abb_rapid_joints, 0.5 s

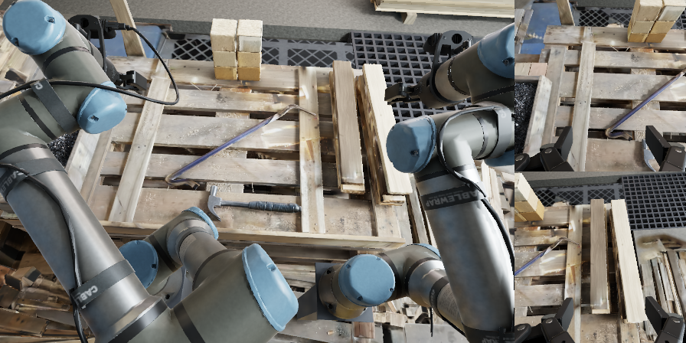R joints -74 -54 -111 -79 82 16, 370 -351 438, 49 -2 -87, -3 -100 0, 87. L joints -48 -53 -111 -85 74 36, 368 333 426, 47 2 -88, 6 -100 0, 88. Camera -141 -6 988, 48 0 -88, 5 -100 2
T_ROB_R: MoveAbsJ [-73.7,-53.6,-110.8,-78.9,82.4,15.7], vmax, fine, tool0;
T_ROB_R: g_MoveTo 87.4;
T_ROB_L: MoveAbsJ [-47.8,-52.8,-111.1,-84.5,74.1,35.6], vmax, fine, tool0;
T_ROB_L: g_MoveTo 87.6;

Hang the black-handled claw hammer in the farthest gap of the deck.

T_ROB_L: MoveAbsJ [-72.5,-51.7,-123.9,-76.4,90.7,-15.6], vmax, fine, tool0;
T_ROB_L: g_MoveTo 74.9;
